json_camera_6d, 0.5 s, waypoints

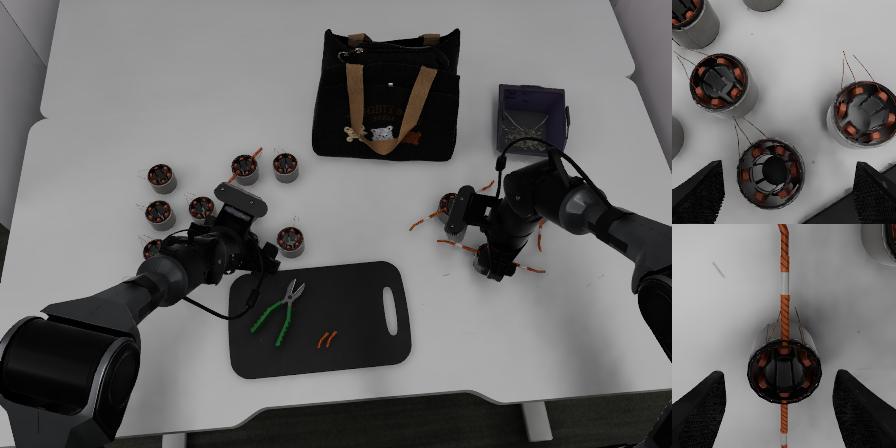R 252 46 909, 1 43 90, 36 -84 40, 62. L -140 30 918, 16 -6 99, 89 43 -12, 72. Camera 897, -1 -44 -90
{"right": {"position": [0.252, 0.046, 0.909], "rotation": [-0.932, -0.324, 0.163, 0.363, -0.843, 0.397], "gripper": 0.062}, "left": {"position": [-0.140, 0.030, 0.918], "rotation": [0.418, -0.901, -0.121, 0.895, 0.431, -0.117], "gripper": 0.072}}

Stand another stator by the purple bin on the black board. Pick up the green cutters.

{"right": {"position": [0.252, 0.045, 0.909], "rotation": [-0.932, -0.325, 0.162, 0.363, -0.844, 0.396], "gripper": 0.063}, "left": {"position": [-0.110, 0.168, 0.879], "rotation": [0.333, -0.881, -0.336, 0.883, 0.417, -0.217], "gripper": 0.072}}
